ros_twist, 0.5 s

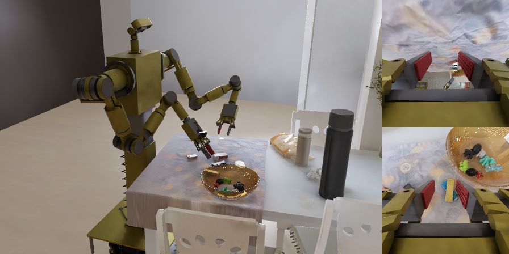R 455 -117 106, 62 -6 -78, -4 -100 4, 42. L 412 310 64, -4 -77 -64, 100 -5 1, 52. Camera 939 -1744 871, -32 88 -34, 94 34 0

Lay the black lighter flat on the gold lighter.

right_twist: {linear: {x: 0.025, y: 0.101, z: -0.070}, angular: {x: -0.19, y: 0.30, z: 0.73}}
right_gripper: {position: 0.043}
left_twist: {linear: {x: 0.000, y: 0.000, z: 0.000}, angular: {x: 0.00, y: 0.00, z: 0.00}}
left_gripper: {position: 0.052}
